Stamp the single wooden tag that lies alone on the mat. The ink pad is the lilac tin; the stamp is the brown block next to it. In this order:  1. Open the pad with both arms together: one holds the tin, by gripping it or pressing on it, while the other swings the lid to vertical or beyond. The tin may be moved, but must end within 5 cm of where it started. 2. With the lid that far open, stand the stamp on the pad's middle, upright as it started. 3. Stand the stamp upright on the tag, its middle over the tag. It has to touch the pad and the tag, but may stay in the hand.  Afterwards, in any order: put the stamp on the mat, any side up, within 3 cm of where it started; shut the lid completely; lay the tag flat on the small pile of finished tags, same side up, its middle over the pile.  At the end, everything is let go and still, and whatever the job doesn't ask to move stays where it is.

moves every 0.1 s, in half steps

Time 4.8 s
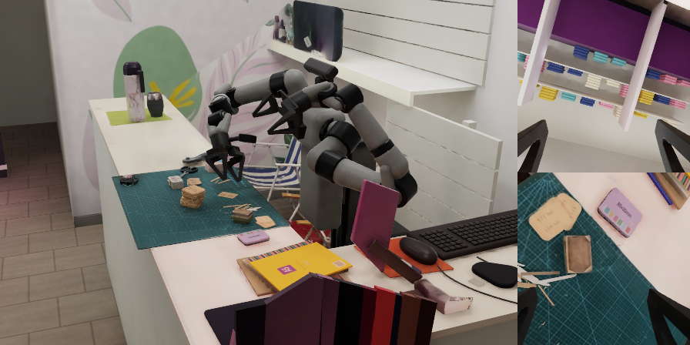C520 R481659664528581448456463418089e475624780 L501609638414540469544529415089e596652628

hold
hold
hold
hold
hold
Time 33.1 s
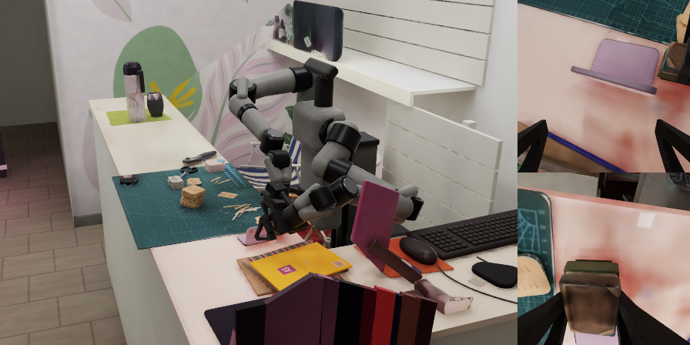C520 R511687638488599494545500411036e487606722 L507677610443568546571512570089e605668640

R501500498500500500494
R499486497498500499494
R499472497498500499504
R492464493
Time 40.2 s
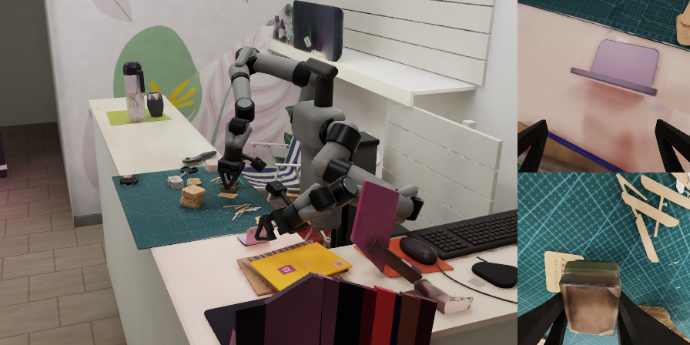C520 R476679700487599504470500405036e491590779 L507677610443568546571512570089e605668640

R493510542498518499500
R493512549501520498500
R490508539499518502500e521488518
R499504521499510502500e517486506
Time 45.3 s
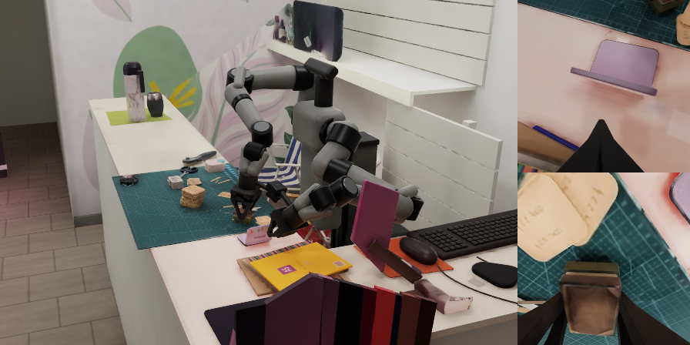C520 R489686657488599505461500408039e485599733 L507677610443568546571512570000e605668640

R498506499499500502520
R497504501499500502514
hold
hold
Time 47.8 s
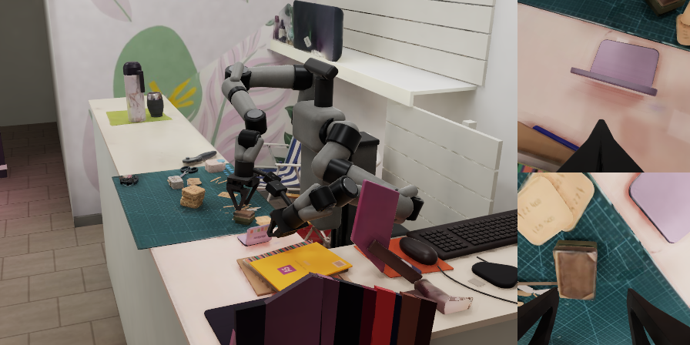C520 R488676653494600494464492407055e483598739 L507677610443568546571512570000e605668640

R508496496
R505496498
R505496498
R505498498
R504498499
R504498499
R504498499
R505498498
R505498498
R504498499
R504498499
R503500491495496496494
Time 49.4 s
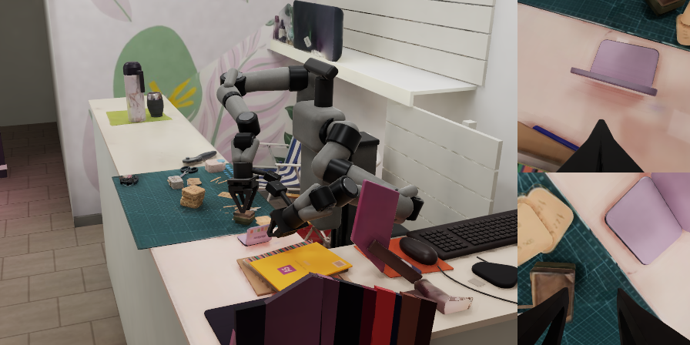C520 R490677647504598480469482406039e479604743 L507677610443568546571512570000e605668640

R498512459470490478488
R495530462476494483488 L499500502
R497552467483496489488 L496500505
R503554480491498495488 L491502512500502500500
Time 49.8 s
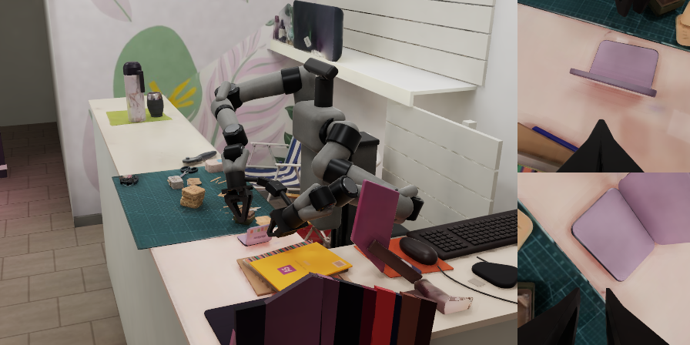C520 R489684639517591463471468410018e475615745 L506677610443568546571512570000e605669640

R513548488499498497489 L488502517
R508528490500498500491 L484500522500504500500
R503518492500500500494 L480500525
R501514498502500501495 L478500532
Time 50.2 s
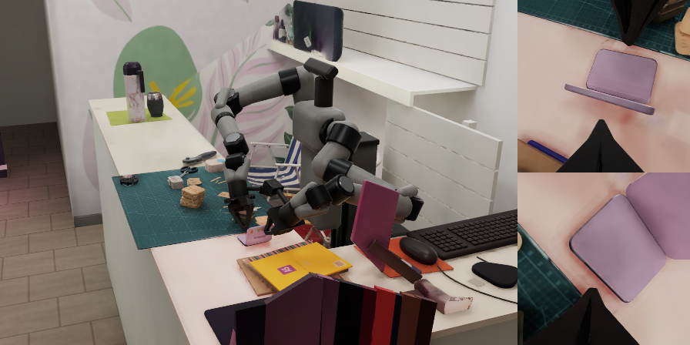C520 R491689638518591462471468410000e475619743 L504677614443568546571512569000e605669640

R499512497 L474502542
R496508499 L475504546503506499500
R497508501 L475506546503510497500
R497506501502500501504 L475508546504510495500
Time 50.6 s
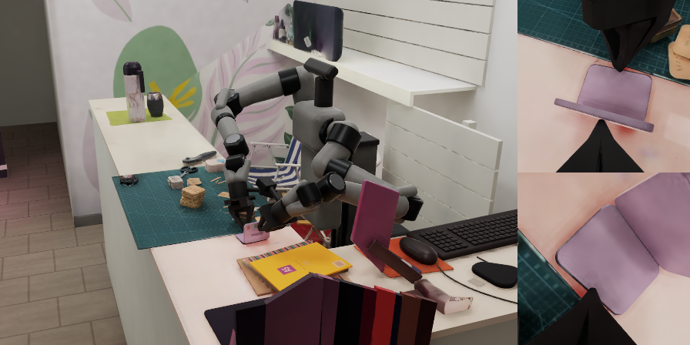C520 R491689637518591462472468410000e475619742 L500679622446568550574510567000e604668639

R497506501 L475510544504510495500
R493492512 L477516539506510494500
R488476521 L481520536507512492500
R483456534502500501514 L483518528505510493500
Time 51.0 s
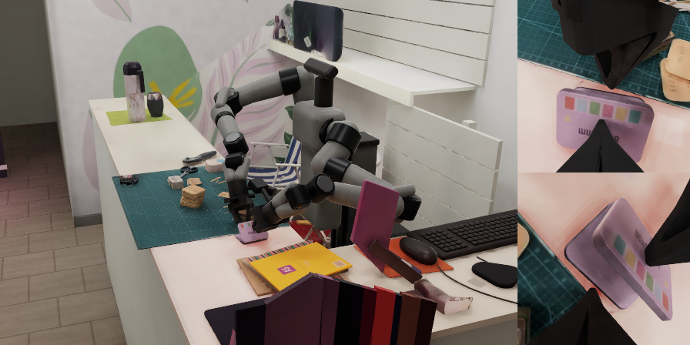C520 R491688639518591463472469409000e475619743 L496682629452568556578504562000e602666636

R477440540501500503505 L487516519502508494500
R476440542 L490514516501506496500
R479466556508504503505 L492512510
R481486570513506505512 L494510506501504498500
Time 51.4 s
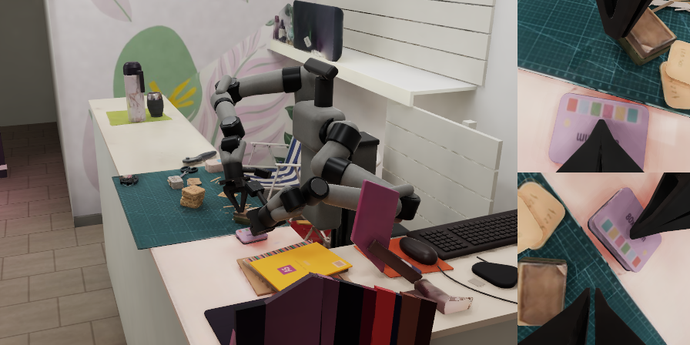C520 R487677649517592464471470409007e475610754 L495685632456568559581500559000e601665634

R483494577515508505507 L494510506
R485500552511506504500 L494506504
R485502552511506504513 L496504499
R487502565515506505513 L498508499
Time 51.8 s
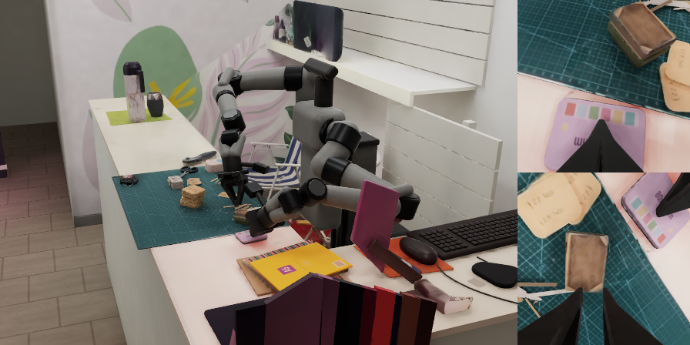C520 R485677659513595470469475408019e477605761 L494686633457568560581500558000e600665633

R487502583517508506507 L496510499
R485500554511508504500e511486534 L496508499
R487500553511506504513e511488534 L498510499
R487502565513506505513 L498512499
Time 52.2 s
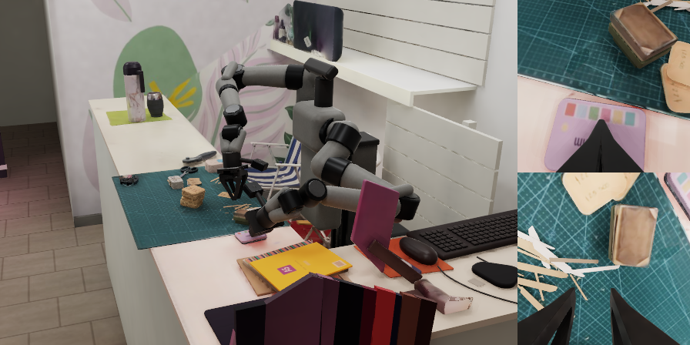C520 R483677671510597477466482408031e480601768 L494686633457567560582501558000e600665633

R485498577515508505507 L499516497
R480500555513508505500 L501516498
R485498552511506504513 L503506497
R487500565515506505513 L504496495
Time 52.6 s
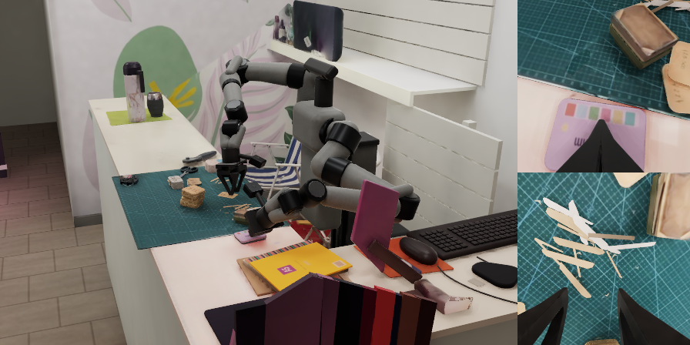C520 R481677681507598483463487408040e483598774 L494686633457567560582502557000e600665633

R483500583517508506507 L505488491
R483498551511506506500 L504490495
R488498551511504506512 L506476483498500499540
R490500562513504505512 L511460476500500500540
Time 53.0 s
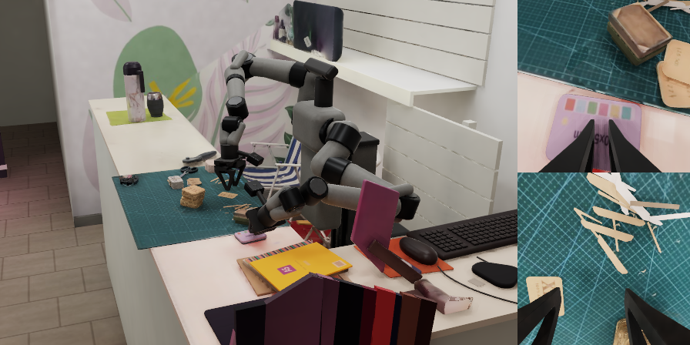C520 R479677694503600492459494409054e488594781 L495683631458568560582500557022e600664633

R487500572513506505507 L510452474499498502540
R485498552509506505500 L506468483500498500540
R493508538506502502500 L508474484500498500536
R495518530 L509474480500498500520
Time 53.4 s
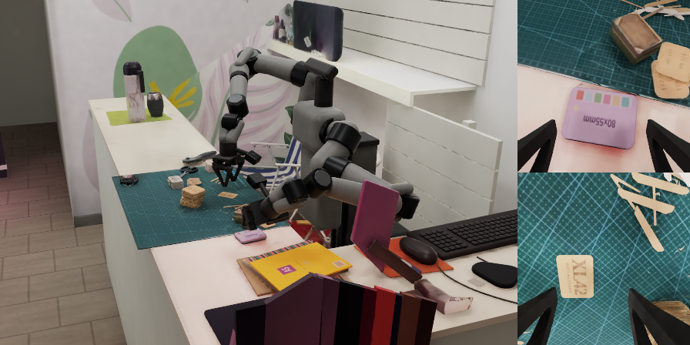C520 R476678704501600497457498410057e493592786 L497677628457569559581501558077e600664632

R496520528 L508472479499498502506
R496516522504500501500 L505478485
R498514516e508492501 L504482489e503488497
R499512515e509492499 L504484489502498501500e505486498
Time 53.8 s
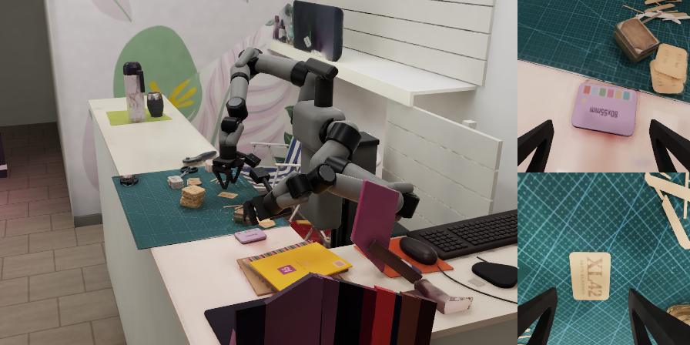C520 R476681708501600499457500410057e494592788 L498672625455568558581502559079e600663632

R497504509 L503494492
R492500504 L502496494500498500500
R496502505 L503490492
R495500502 L504486489497498501500
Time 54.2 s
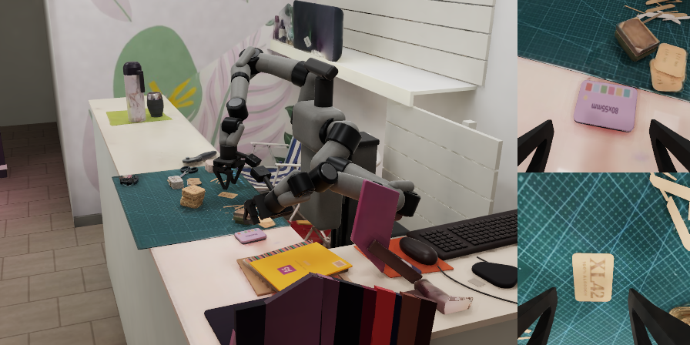C520 R476682708501600499457500410057e494591788 L499671624454568557580503560079e600662632

R495500502 L503492492
R495500502 L501496496
R495500502
R495500502
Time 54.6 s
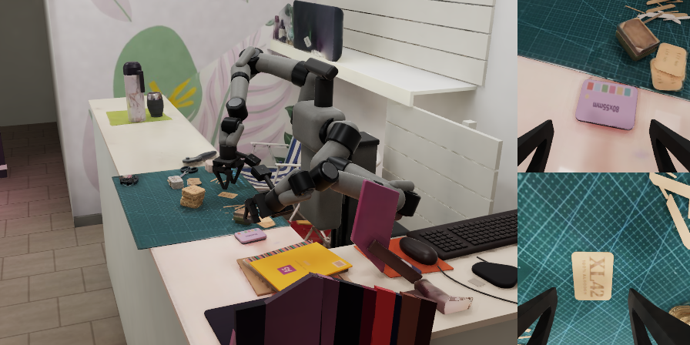C520 R476682708501600499457499410057e494591788 L499670623454568557580504560079e600662632

hold
hold
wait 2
R499518504
R495534507
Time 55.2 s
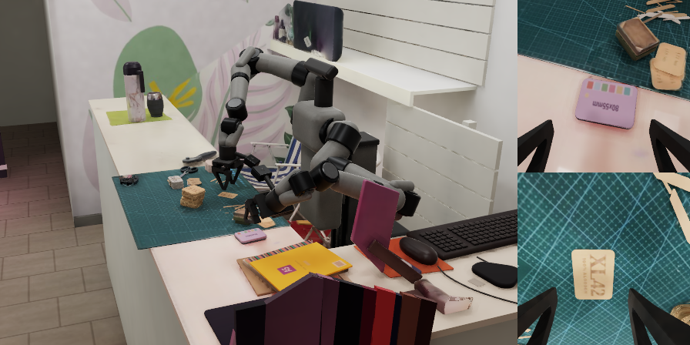C520 R475683709500600499456499410057e494592788 L499670623454568557580503560079e600662632

R496538505500500500495
R500532500500500500495
R501522498500500500494
R500516500
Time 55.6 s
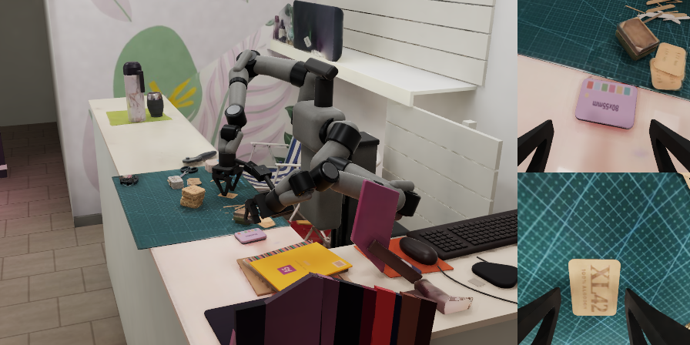C520 R475688710500600499457499410051e492594787 L499670623454568557580503560079e600662632

R498512499
R500512500
R498512499
R499512502
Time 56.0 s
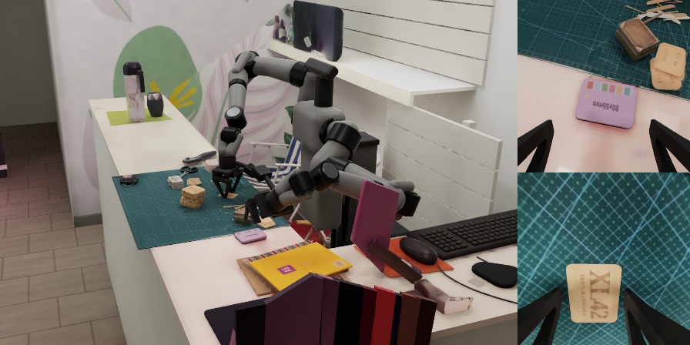C520 R475690710500600499457499410050e491594786 L499670623454568557580503560079e600662632

R498508499500502500495
R498506499500502500495
R498506499500502500492
R499500502500502500492
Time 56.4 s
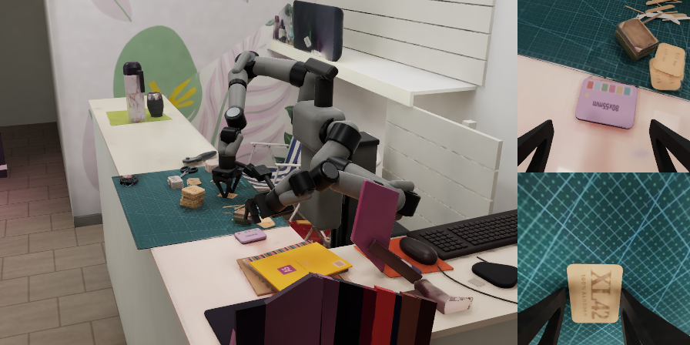C520 R475690710501600499457499410042e491594786 L499670623454568557580503560079e600662632

R501500503500500500492
R499502502500500500492
R502502501500500500492
R502502501500500500495
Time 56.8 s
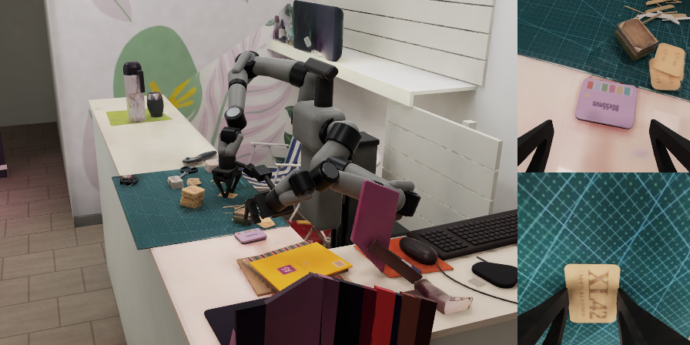C520 R475690710501600499457500410038e491594786 L499670623454568557580503560079e600662632

R502502501500500500495
R502490501500500500506
R502478501
R488466510
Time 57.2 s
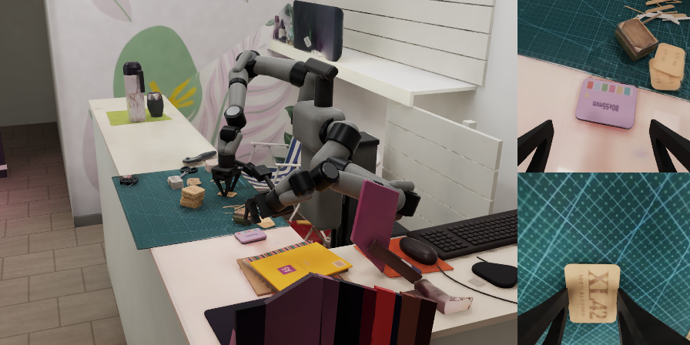C520 R474689711500600499457500410038e492594787 L499670623454568557580503560079e600662632

R480458520
R476466519
R482480515
R488490509
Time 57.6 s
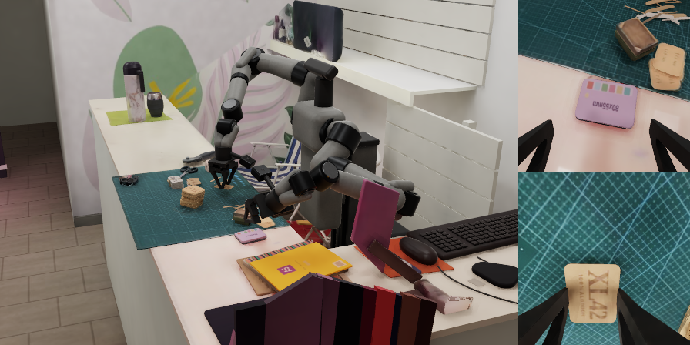C520 R472684714501600499457500410038e496592791 L499670623454568557580503560079e600662632

R488488509
R487488508
R484488509
R490490505
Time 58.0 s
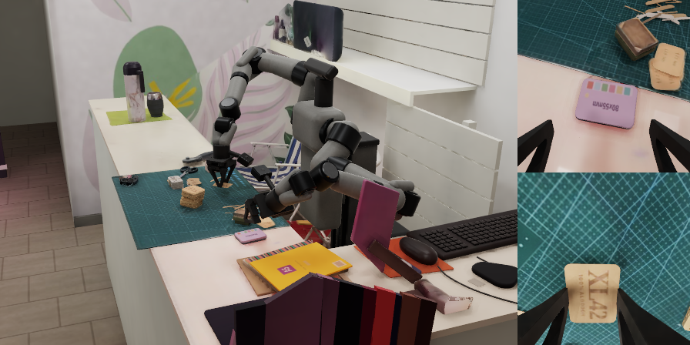C520 R470683716501600499457500410038e497592792 L499670623454568557580503560079e600662632

R493492502
R496492499
R497492497
R496494499
R497494497
R496494499
R496494499
R496494499
R496494499
R496494499
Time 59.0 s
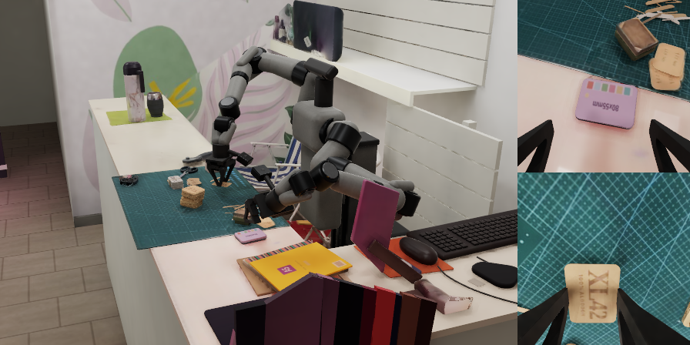C520 R470683716501600499457500410038e498591792 L499670623454568557580503560079e600662632

R498496499
hold
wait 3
R485500512500498500500
R471502526500494500500
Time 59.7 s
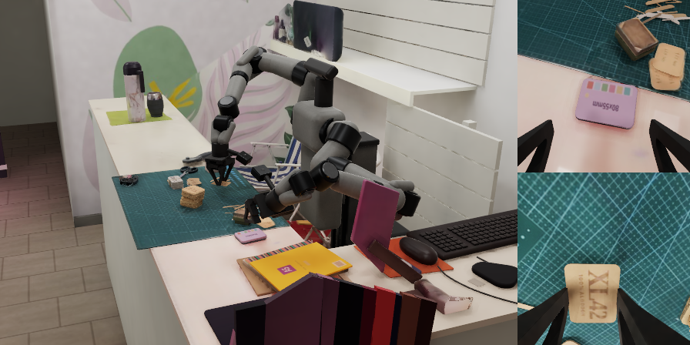C520 R468682717501600499459499409038e498591793 L499670623454568557580503560079e600662632

R453504542500492500500
R448506549500490500500
R447508553500490500500
R469506533
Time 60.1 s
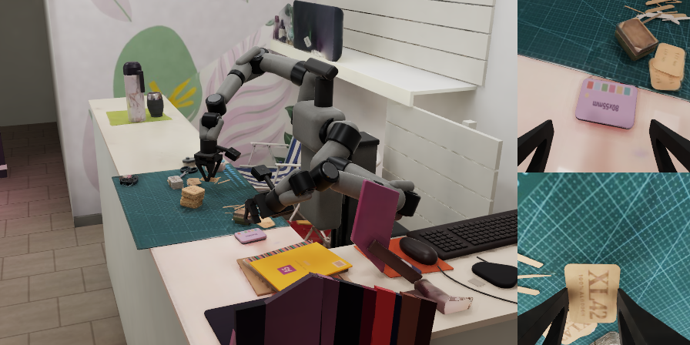C520 R458682726500600499465499406038e500593796 L499670623454568557580503560079e600662632

R469506533501494498500
R460506541501488498500
R442510553502490501500
R465510536
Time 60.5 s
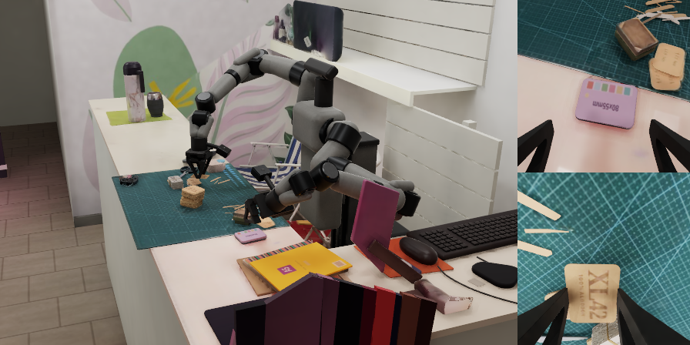C520 R449682734500600499471499404038e499594798 L499670623454568557580503560079e600662632

R475516527500494500500
R471520528498490499500
R475526523
R494530506
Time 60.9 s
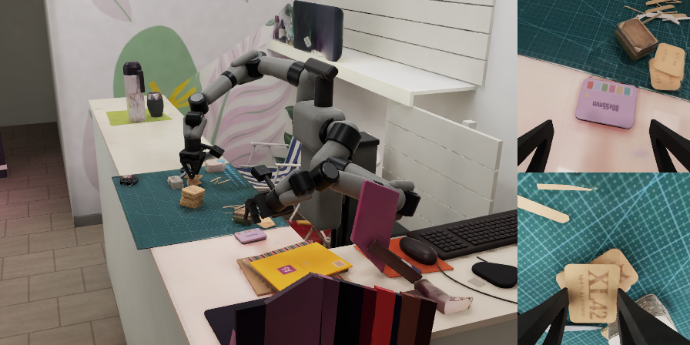C520 R443685740499600500474500403038e498596798 L499670623454568557580503560079e600662632

R506520494499498497514
R506512494499498497514
R506508496501500498510
R506508496
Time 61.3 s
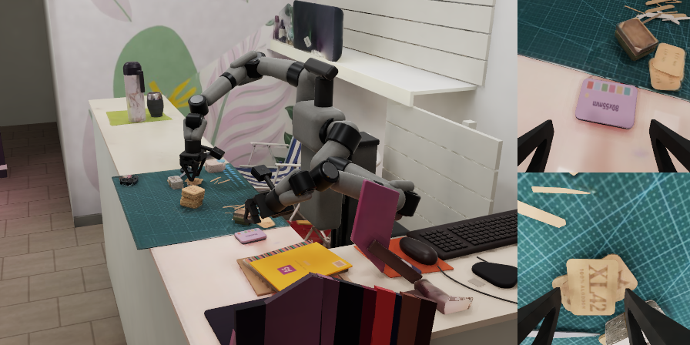C520 R444686739500600499475499403051e498597798 L499670623454568557580503560079e600662632

R506506496
R505506498
R503506497
R503494497
R505482498
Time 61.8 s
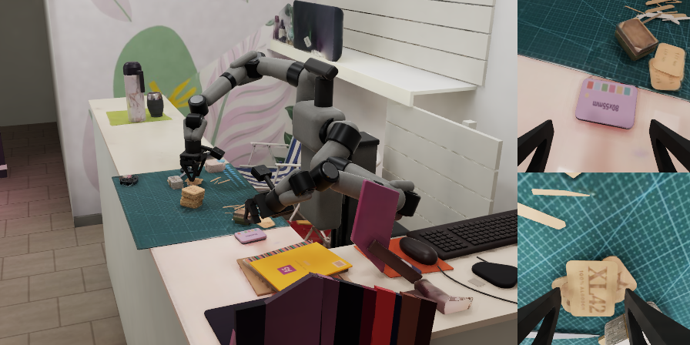C520 R444686739501600500475500403051e498596798 L499670623454568557580503560079e600662632

R505452498
R502426494
R497424497
R501438498
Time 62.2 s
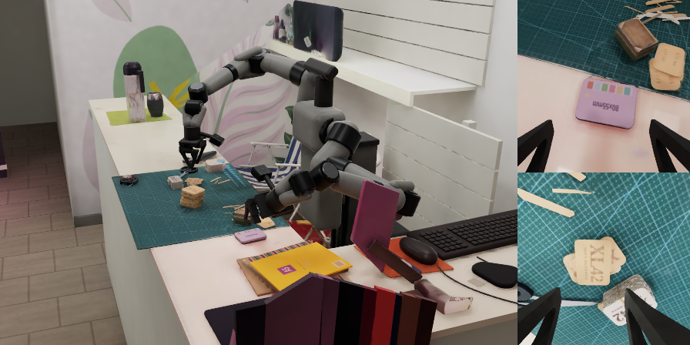C520 R444673739501600500475500403051e501593798 L499670623454568557580503560079e600662632

R504470499
R503490499
R504502499
R505504498
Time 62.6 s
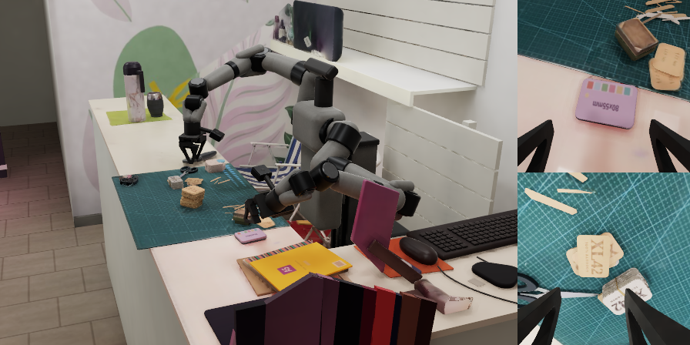C520 R444670739500600500475500403051e502592799 L499670623454568557580503560079e600662632

R505504498
R504504499
R504504499
R504504499
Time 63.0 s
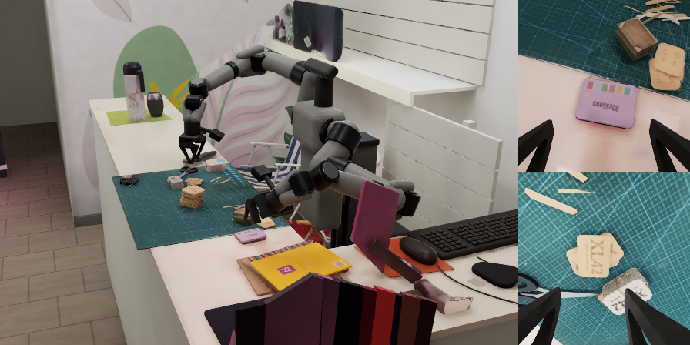C520 R444670739500600500475500403051e502592799 L499670623454568557580503560079e600662632

R505504498
R505504498
R503504499
R503504499
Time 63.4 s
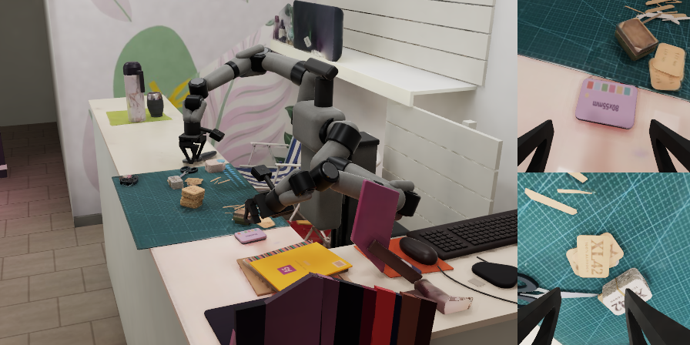C520 R444670739500600500475500403051e502592799 L499670623454568557580503560079e600662632

R503504499
R503504499
R503502497
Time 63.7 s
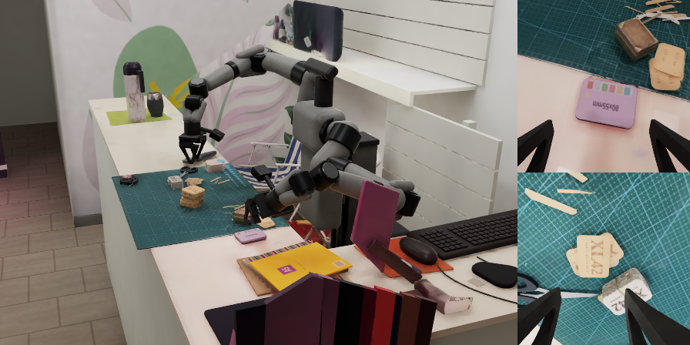C520 R444670739500600500475500403051e502592799 L499670623454568557580503560079e600662632

done
